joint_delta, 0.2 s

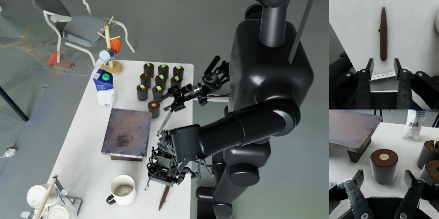R joints -10 -16 50 85 26 5 18, 354 -190 68, 87 26 -43, 29 -96 1, 76. L joints -82 25 37 -90 -48 26 19, 288 230 61, 0 -1 -100, 97 -23 1, 43. Camera 240 753 1057, 8 -67 -73, -99 -12 0

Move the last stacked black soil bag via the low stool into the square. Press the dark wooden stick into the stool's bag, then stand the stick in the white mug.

R542533499432502513484501 L541472505548507482488501
